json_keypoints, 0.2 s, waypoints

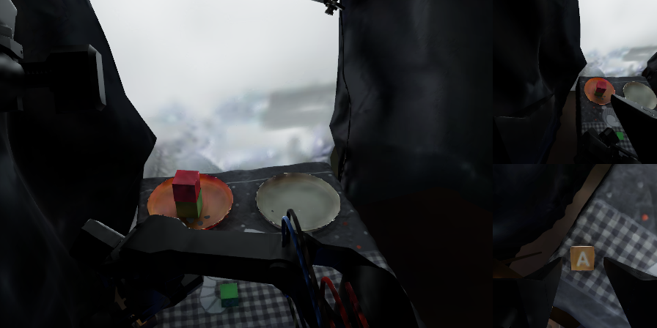R 299 189 35, 26 18 -95, 56 -83 0, 51. L 347 255 425, 81 0 -59, 0 -100 0, 72. Camera -69 73 624, 78 -12 -61, -15 -99 0
{"right": {"points": [268.1, 167.3, 149.1, 278.8, 218.3, 35.2, 319.0, 159.4, 35.0]}, "left": {"points": [249.7, 255.0, 495.9, 346.6, 209.1, 425.2, 346.8, 300.6, 425.3]}}

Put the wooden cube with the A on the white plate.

{"right": {"points": [271.0, 169.0, 137.9, 283.1, 217.2, 24.2, 319.0, 165.0, 23.6]}, "left": {"points": [249.5, 254.8, 496.0, 346.9, 209.3, 425.5, 346.6, 301.1, 425.7]}}
